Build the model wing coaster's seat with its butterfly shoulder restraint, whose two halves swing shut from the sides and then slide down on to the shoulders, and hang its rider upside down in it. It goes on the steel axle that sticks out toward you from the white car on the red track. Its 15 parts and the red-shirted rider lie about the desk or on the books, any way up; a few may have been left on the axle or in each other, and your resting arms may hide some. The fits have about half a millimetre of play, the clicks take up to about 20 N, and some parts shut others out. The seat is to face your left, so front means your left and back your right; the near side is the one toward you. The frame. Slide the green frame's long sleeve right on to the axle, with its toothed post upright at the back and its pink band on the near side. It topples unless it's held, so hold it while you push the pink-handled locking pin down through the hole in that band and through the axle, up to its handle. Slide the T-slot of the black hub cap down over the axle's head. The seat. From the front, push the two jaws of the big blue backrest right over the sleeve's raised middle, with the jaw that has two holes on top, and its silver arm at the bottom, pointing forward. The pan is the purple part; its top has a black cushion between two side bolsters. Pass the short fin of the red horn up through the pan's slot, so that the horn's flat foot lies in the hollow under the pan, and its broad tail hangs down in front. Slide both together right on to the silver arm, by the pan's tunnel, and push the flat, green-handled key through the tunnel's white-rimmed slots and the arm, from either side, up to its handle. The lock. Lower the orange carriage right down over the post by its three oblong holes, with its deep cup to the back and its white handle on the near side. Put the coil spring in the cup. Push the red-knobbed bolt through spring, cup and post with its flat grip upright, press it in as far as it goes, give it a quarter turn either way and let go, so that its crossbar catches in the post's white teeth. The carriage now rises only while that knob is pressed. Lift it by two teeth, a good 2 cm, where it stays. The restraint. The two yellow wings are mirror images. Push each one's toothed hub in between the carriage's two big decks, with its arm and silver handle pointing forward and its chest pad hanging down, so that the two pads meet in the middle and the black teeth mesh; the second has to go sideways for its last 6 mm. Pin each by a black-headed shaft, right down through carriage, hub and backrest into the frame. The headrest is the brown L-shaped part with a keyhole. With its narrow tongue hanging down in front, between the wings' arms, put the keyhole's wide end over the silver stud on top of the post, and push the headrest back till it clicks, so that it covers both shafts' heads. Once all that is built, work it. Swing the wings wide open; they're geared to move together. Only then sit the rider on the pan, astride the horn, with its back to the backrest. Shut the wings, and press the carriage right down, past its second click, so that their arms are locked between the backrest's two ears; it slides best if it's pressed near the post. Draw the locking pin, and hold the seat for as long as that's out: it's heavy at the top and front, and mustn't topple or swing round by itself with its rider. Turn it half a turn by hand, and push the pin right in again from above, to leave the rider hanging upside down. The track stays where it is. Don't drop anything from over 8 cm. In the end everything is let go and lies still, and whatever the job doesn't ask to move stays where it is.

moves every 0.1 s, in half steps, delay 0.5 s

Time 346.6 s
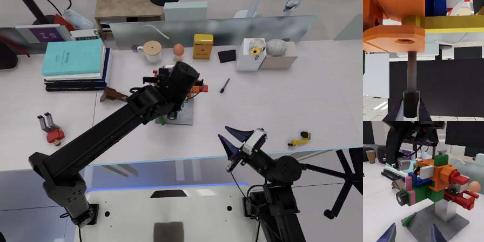C567 R534640294426499567567502574034 L498628343503550587400495506014

L502514498
L502512498
L502514498
L504518498
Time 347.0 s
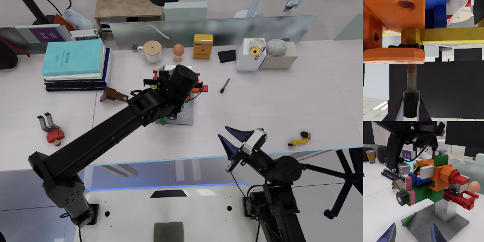C567 R534640294426499567567502574034 L498630343503550587400495506014

L504520498
L504522500
L504514500
L504512498
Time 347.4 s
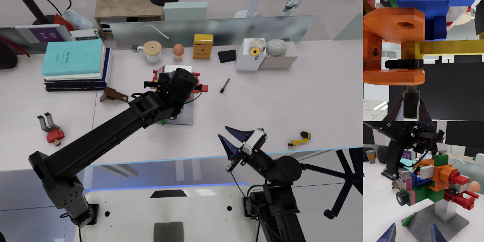C567 R534640294426499567567502574034 L498632343503549587400495506014

L504512498
L504512498
L504512498
L504512498
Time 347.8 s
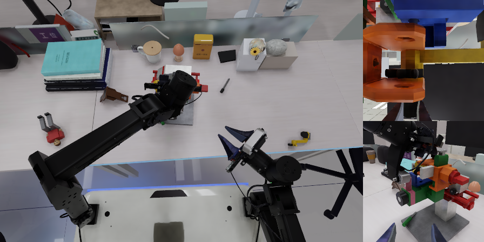C567 R534640294426499567567502574034 L498634343503549587400495506014

L504510498
L504510498
L502508498
L502508498
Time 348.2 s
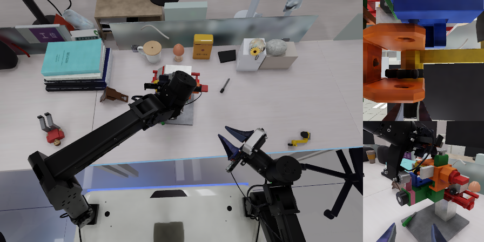C567 R534640294426499567567502574034 L498634343503549587400496506014

L502508498
L502506498
L500500500
hold
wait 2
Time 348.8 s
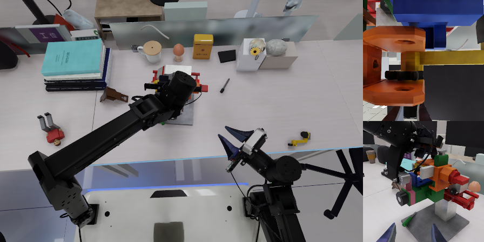C567 R534640294426499567567502574034 L498635343503549587400496506014

hold
hold
L500510498
L500516496496500504490
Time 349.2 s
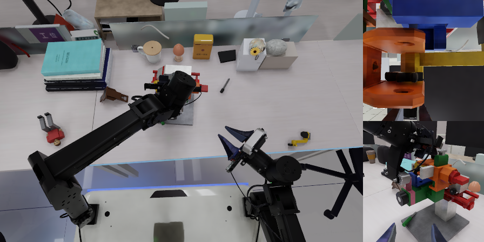C567 R534640294426499567567502574034 L498635343504549587400496506014

L500520496496500506490
L498522496494502506490
L498520498494502506490
L498520498496502506490
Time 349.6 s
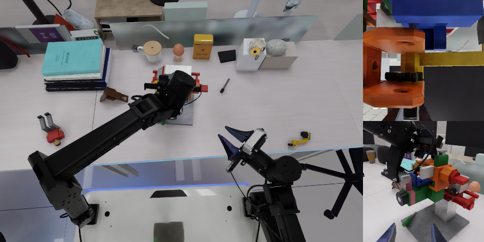C567 R534640294426499567567502574034 L498635343504549587400496507014

L500510498498500504490
L500500498500500500490
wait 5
L498518498496500506490
L498532496492502508490
L498540494489502509490
L498538494489504509490
L500536492489504509490
L502536492490504507490
L502516496494502504490
L502496500500500498490
hold
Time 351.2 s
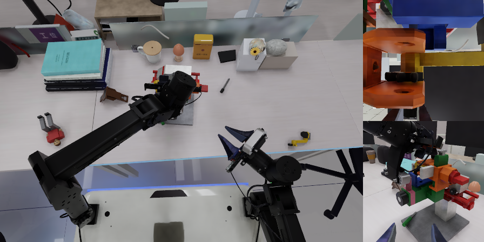C567 R534640294426499567567502574034 L498635343503549587400496506014

hold
hold
hold
L502502498498502502514
L502502498498502502512
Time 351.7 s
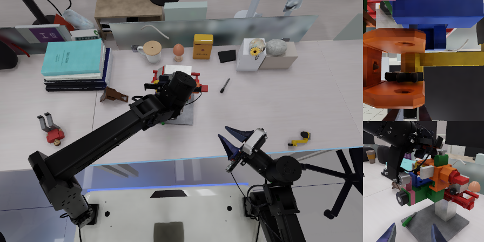C567 R534640294426499567567502574034 L498635343503549587400496506014

L500500500500500502508
L498488504
L498488504
L498488504
L498490504
L498490504
L500492502
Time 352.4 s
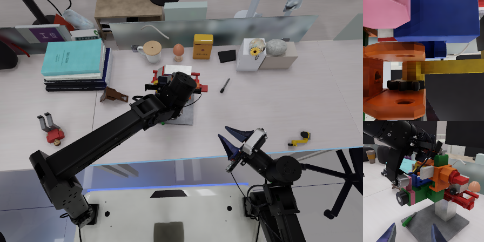C567 R534640294426499567567502574034 L498637342504551586400494508024

L500494500
L498496502
L500496502
hold
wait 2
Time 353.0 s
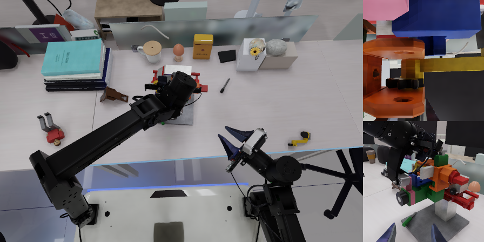C567 R534640294426499567567502574034 L498636343503550586400495507024

hold
L499488474
L499476450
L493470440501496490500
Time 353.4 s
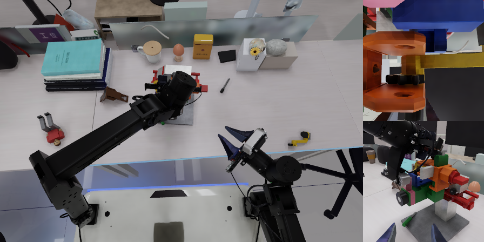C567 R534640294426499567567502574034 L498635343503550587400495507024

L487472445501490480500
L481490471499482472508
L480504491500478466508
L484510499502478462505
L484506501502478458500
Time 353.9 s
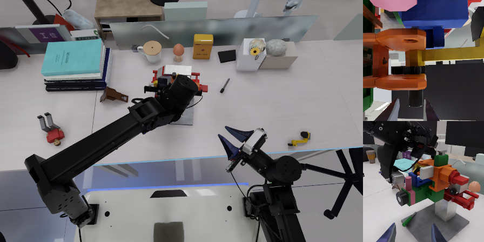C567 R534640294426499567567502574034 L498631336504549587400496507024

L484500501504478456500
L482502501504478456500
L484504501504478456500
L484504501504480456500
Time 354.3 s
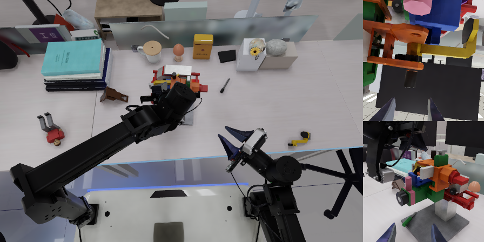C567 R534640294426499567567502574034 L495632332503548587401514496031

L482502499504480456500
L482502499504480456500
L484504501504480456500
L484506501504480456500
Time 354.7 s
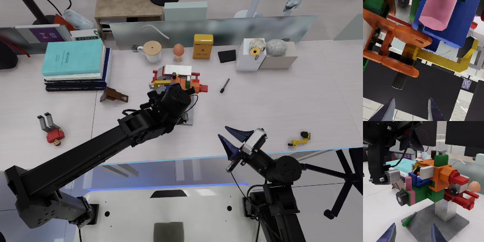C567 R534640294426499567567502574034 L492633332503546589409538483032

L482504499504480456500
L482504497504480456500
L480504497504480456500
L480504499504480456500
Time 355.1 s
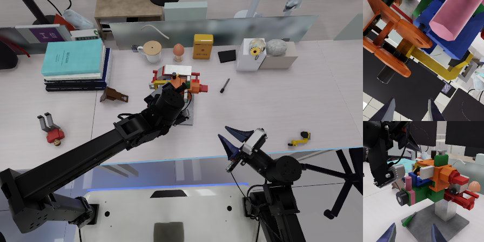C567 R534640294426499567567502574034 L488635332502543590426562472032

L480504499506480454500
L482506497506482454500
L484508497506482454500
L484508497504482454500
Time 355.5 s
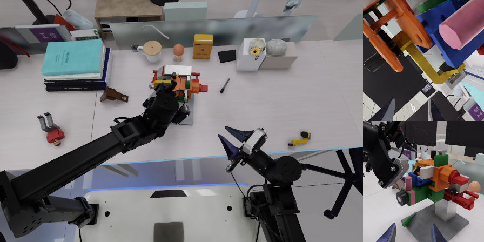C567 R534640294426499567567502574034 L484637332501541591448578466032

L482508495506482454500
L482510495506482454500
L484512495506482454500
L486514495506484454500
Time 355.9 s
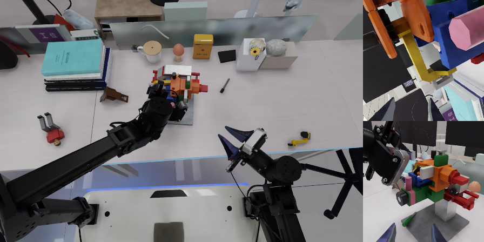C567 R534640294426499567567502574034 L481639331500538593474589464032

L486514493506484454500
L488514493506484454500
L488516491506484454500
L489520489506484454500
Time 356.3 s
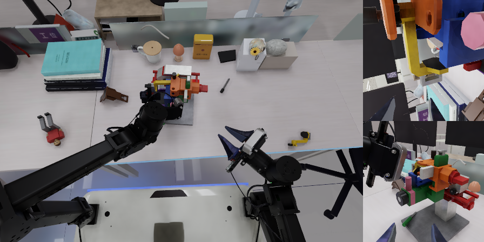C567 R534640294426499567567502574034 L478642330499535594498594465032

L489520489506484454500
L489520489506484452500
L489520489508486452500
L489522487508486452500
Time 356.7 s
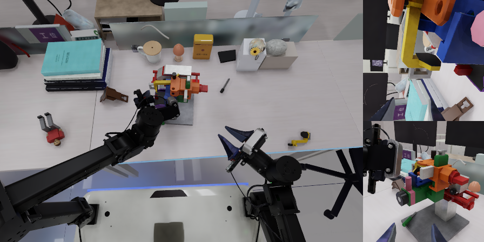C567 R534640294426499567567502574034 L475646328498533594526591469032

L493524488508486452500
L499526488506486452500
L507532490506486454500
L511542491506486454500
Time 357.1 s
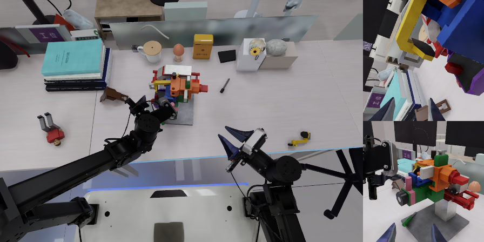C567 R534640294426499567567502574034 L472652326497530595552582476032

L517550489506486454500
L521550489508486454500
L525556487508488452500
L527562487508486452500
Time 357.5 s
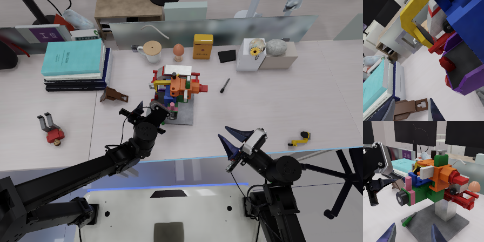C567 R534640294426499567567502574034 L472657324495527596574566485032

L527564483508488454500
L527564481508488458500
L519546485506490468500
L515540485505492472500
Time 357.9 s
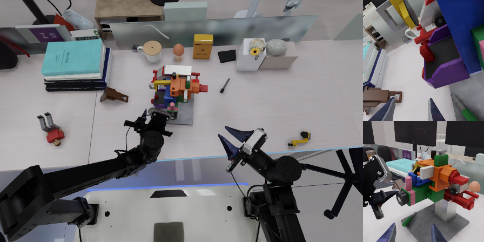C567 R534640294426499567567502574034 L475668322494525597589545494032

L513538485507494474500
L513538485505496478500
L509532486503496482500
L504518492503496488500
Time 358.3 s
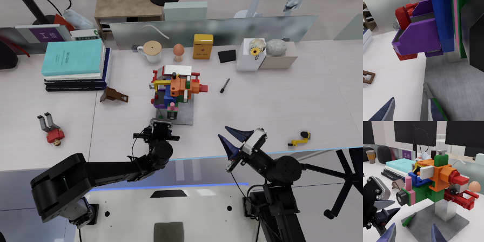C567 R534640294426499567567502574034 L481680319493523597597524502032

L502514492503496490500
L502514492503498490500
L502518492502498492500
L502516492502498492500
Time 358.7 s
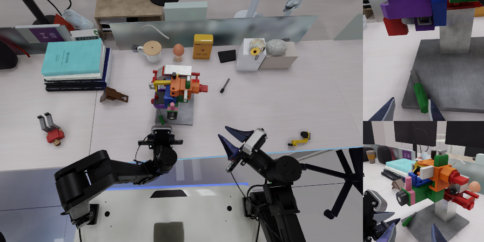C567 R534640294426499567567502574034 L483688316492520598599511506032

L500516492500498492500
L502514492500498492500
L500516492500498494500
L500510494
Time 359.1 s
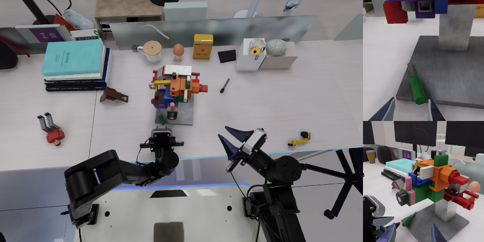C567 R534640294426499567567502574034 L484690316492519598600506507032

L498504496
hold
L498504498
L498504498
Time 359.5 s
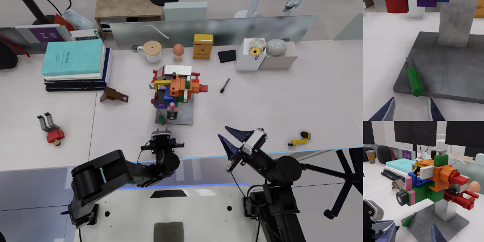C567 R534640294426499567567502574034 L485692314491519598600503508032

L498502498
L498502498
hold
hold
hold
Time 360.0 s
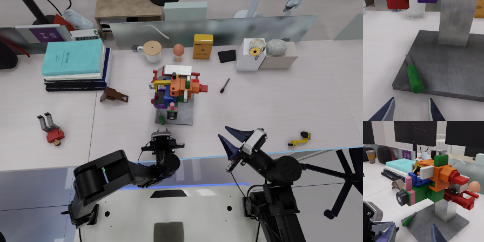C567 R534640294426499567567502574034 L485693314491519598600502509032

L499508516
L500516532
L503512526
L503508524
L505506526
L505508526
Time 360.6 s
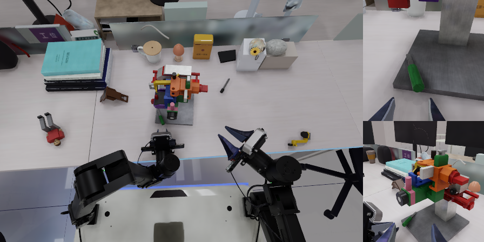C567 R534640294426499567567502574034 L485693314491519598600501509032

L501506522
L503504514
L505502514
L505502516
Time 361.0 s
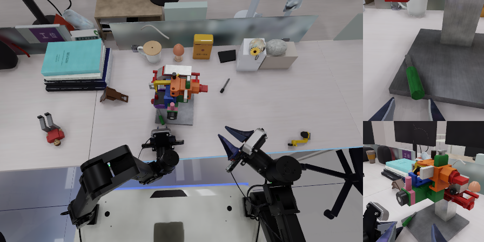C567 R534640294426499567567502574034 L484696319491519598600501509032

L505502516
L501502518
L503502512
L504502506500504500469
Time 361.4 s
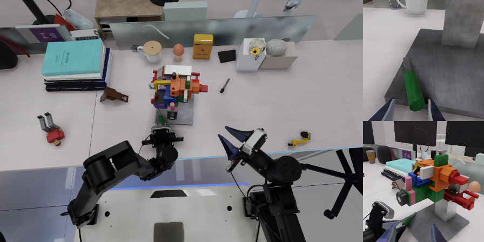C567 R534640294426499567567502574034 L484697323491519598600501509032

L504500504500504500469
L504500502500504500483
L504500502500502500488
L504500502500502500488
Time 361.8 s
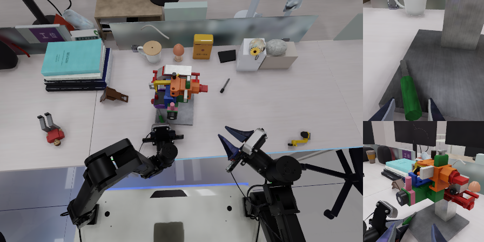C567 R534640294426499567567502574034 L483697325490519598600501510032

L502500502500502500488
hold
hold
hold
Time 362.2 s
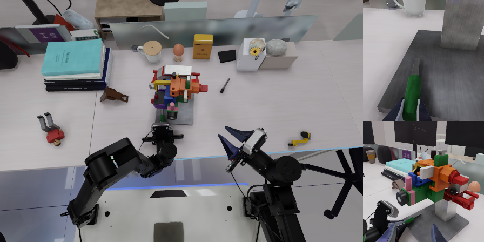C567 R534640294426499567567502574034 L484697325491519598600501509013

hold
L499498474
L501494446
L500474426502500500490
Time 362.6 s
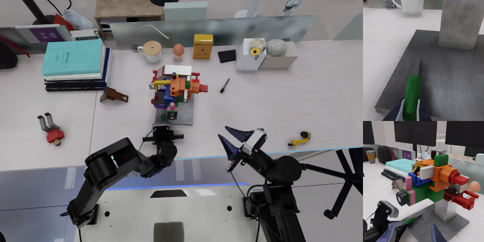C567 R534640294426499567567502574034 L484697326492519598600501508013

L500456420502502498490
L499426436508508498490
L500406452512514501490
L500402470516516501490
L497406480516516501490
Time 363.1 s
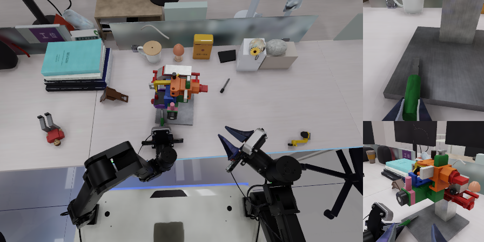C567 R534640294426499567567502574034 L484696317494519598600502506014

L500444498510512503490
L505476512506506502490
L505496514
L503496516
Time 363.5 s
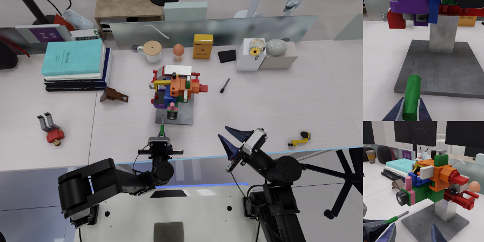C567 R534640294426499567567502574034 L485680307502512599600500498014

L503494516
L503496516
L503498512
L504500506
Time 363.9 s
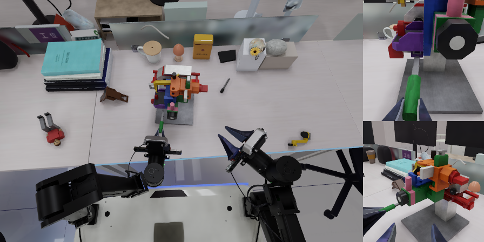C567 R534640294426499567567502574034 L485673308507508599600502493014

hold
hold
hold
hold
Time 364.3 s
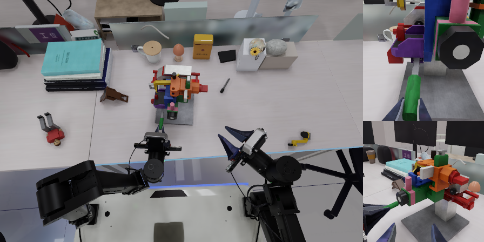C567 R534640294426499567567502574034 L485672311507508599600501493014

hold
hold
L500500502494498500490
L498500502488496501490
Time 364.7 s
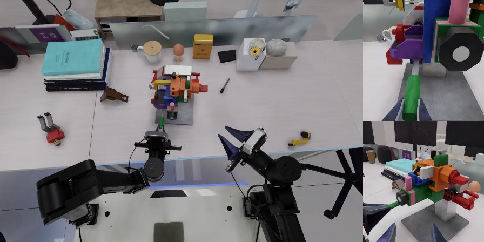C567 R534640294426499567567502574034 L485672311508508599600501492014

L496500502490496499490
L496502500
L496500500
L496496500
L496494500
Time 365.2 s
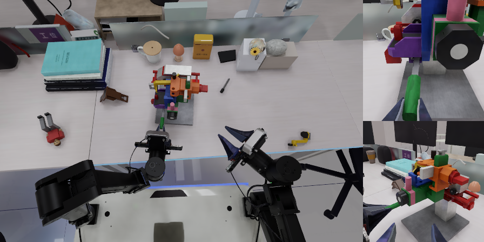C567 R534640294426499567567502574034 L486672311507511599600503492014

L496494500
L496496500
hold
hold
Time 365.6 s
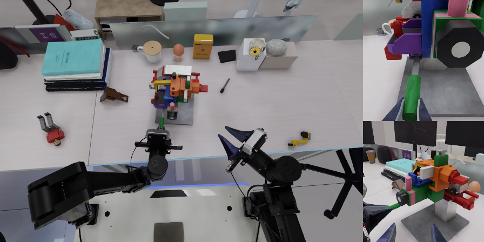C567 R534640294426499567567502574034 L486673311507514599600503493014

hold
hold
L500500500
L502500500498502502490
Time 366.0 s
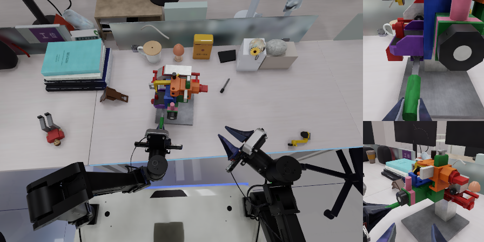C567 R534640294426499567567502574034 L485672311506513599600502494014

L502500504
L504500508
L503500510
L505502510
L505502510
L505502512
L505500512
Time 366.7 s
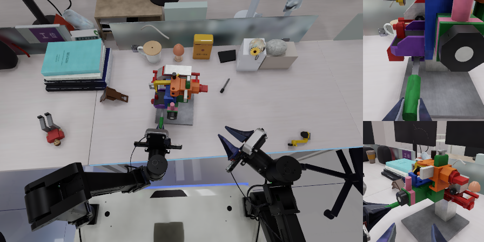C567 R534640294426499567567502574034 L485672312506514599600503494014

L505500510
L505500510
L505502512
L505502512
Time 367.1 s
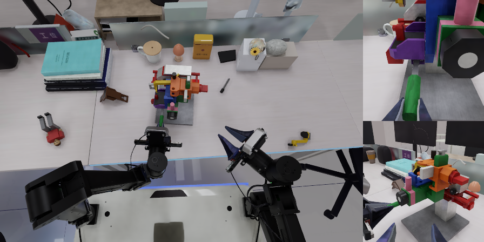C567 R534640294426499567567502574034 L485672314506514599600502494014

L503500512
L503500514
L503502516
L503502516
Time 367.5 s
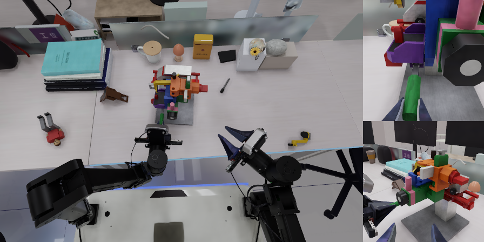C567 R534640294426499567567502574034 L485672316506514599600502494014

L505500516
L503500516
L503502512
L503502512
